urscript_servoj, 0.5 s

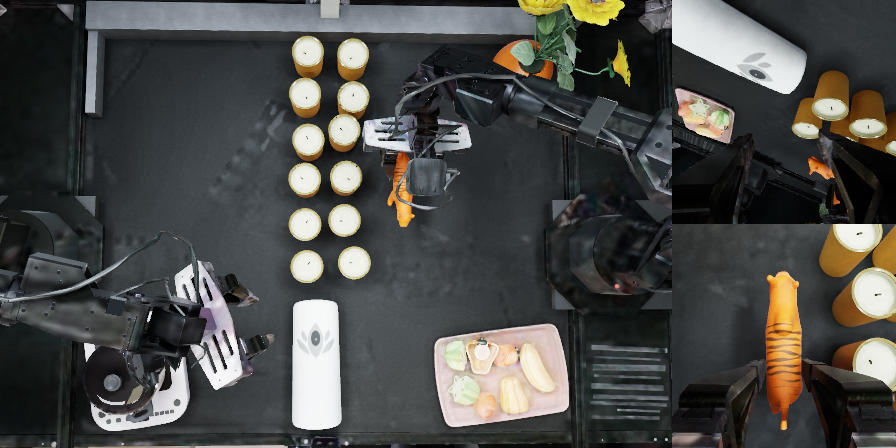R joints -33 17 13 25 74 -132, 125 -120 74, -46 6 -89, 0 100 7, 29. L joints -15 -11 30 1 43 136, -91 96 177, -9 -46 -88, 85 42 -31, 47. Camera -9 6 856, 7 -3 -100, 0 -100 3
servoj([-0.5819, 0.2943, 0.2356, 0.4371, 1.2833, -2.3065]) # right
rq_move(121) # right
servoj([-0.2574, -0.1881, 0.5164, 0.0250, 0.7477, 2.3794]) # left
rq_move(37) # left

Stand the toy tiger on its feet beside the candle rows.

servoj([-0.5836, 0.3380, 0.2529, 0.4343, 1.2260, -2.3376]) # right
rq_move(255) # right
servoj([-0.3539, -0.1245, 0.4935, 0.0872, 0.7932, 2.4229]) # left
rq_move(32) # left
